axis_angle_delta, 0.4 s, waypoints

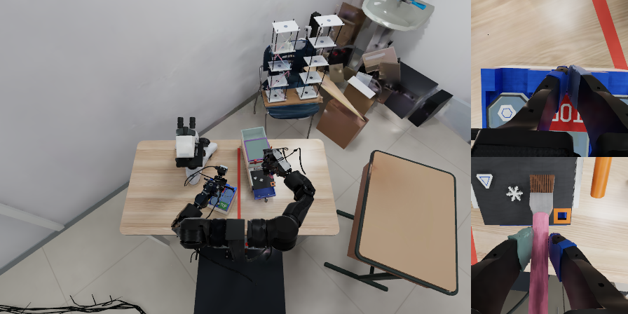R 353 -155 192, -1 0 -100, 17 -98 0, 13. L 341 89 118, 50 -20 -84, -38 -93 0, 0. Camera -167 -11 1354, 47 2 -88, 1 -100 -2

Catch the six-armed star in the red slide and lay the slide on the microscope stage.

right position: 0.0 0.0 0.0; rotation: 0.22 -0.97 -0.01 0.1; gripper: 0.0
left position: -1.9 0.5 -1.6; rotation: 0.01 0.48 -0.88 0.4
